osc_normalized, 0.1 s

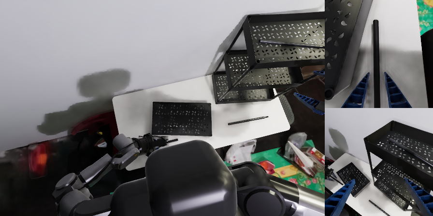R 242 -504 549, 71 41 -58, 51 -86 1, 101. L 207 18 12, 0 -50 -87, -100 0 0, 29. Camera 132 5 1160, 23 -6 -97, -24 -97 0

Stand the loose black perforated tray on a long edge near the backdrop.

[0.000, 0.000, 0.000, 0.000, 0.000, 0.000, -1.00, -0.001, 0.003, 0.025, -0.003, -0.006, 0.001, 0.28]
